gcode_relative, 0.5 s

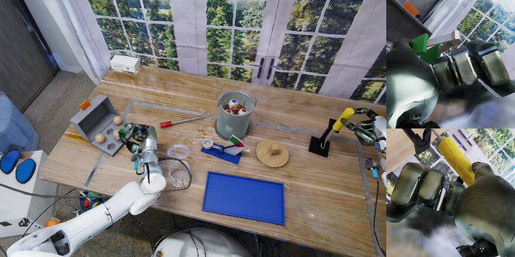R 652 -383 251, 58 74 -33, -79 62 0, 23, tips -30 -149 240, -31 -185 242, -13 -141 144, 13 -141 142, 25 -150 134. L 557 389 111, 32 94 14, 95 -32 3, 39, tips -39 142 239, -38 193 237, -10 148 141, 10 148 135, 28 157 124. Camera 38 19 895, 59 11 -80, 19 -98 0

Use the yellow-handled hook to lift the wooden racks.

T1 G91 G1 X10.1 Y78.3 Z100.0 A-0.1 B0.1 C14.7 S0.0
T2 G91 G1 X1.1 Y0.8 Z-1.1 A0.1 B0.5 C0.0 S0.0
T2 M100 (thumb) 1.8 3.7 -1.1
T2 M100 (index) 1.1 -3.1 -0.6
